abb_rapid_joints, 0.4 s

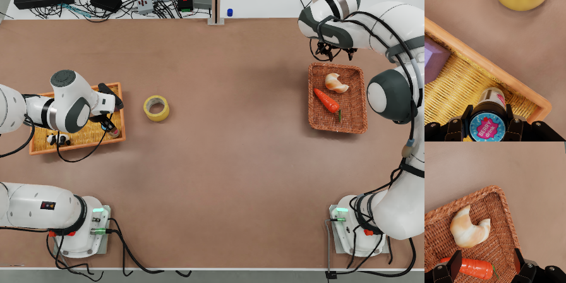R joints 26 35 -17 -86 -18 96 45, 600 -501 177, -28 -52 -81, -39 -70 59, 72. L joints -5 -7 -8 -164 -1 158 32, 349 456 77, 0 1 -100, -69 -72 0, 47. Camera -71 22 1042, 34 1 -94, 0 -100 -1
T_ROB_R: MoveAbsJ [26.2,35.1,-16.6,-86.1,-17.7,95.7,45.1], vmax, fine, tool0;
T_ROB_R: g_MoveTo 72.0;
T_ROB_L: MoveAbsJ [-5.5,-6.8,-8.1,-164.3,-1.2,158.0,32.1], vmax, fine, tool0;
T_ROB_L: g_MoveTo 46.9;

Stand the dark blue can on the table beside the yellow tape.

T_ROB_R: MoveAbsJ [26.1,34.7,-16.4,-86.8,-17.4,96.2,45.3], vmax, fine, tool0;
T_ROB_R: g_MoveTo 71.6;
T_ROB_L: MoveAbsJ [-7.7,-24.9,-8.0,-159.9,-4.2,135.6,32.6], vmax, fine, tool0;
T_ROB_L: g_MoveTo 7.6;
